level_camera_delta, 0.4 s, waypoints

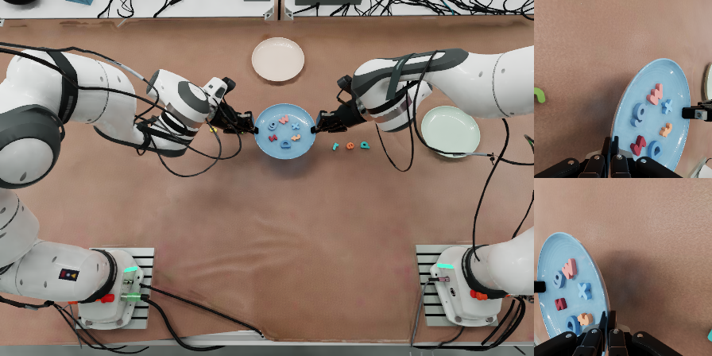R 145 927 470, -68 73 -1, 73 68 0, 5. L -50 925 468, 69 72 0, 72 -69 1, 5. Camera 1027, -1 95 32, 100 1 0

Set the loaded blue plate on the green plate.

R500500500500500500495 L501499500500500500530
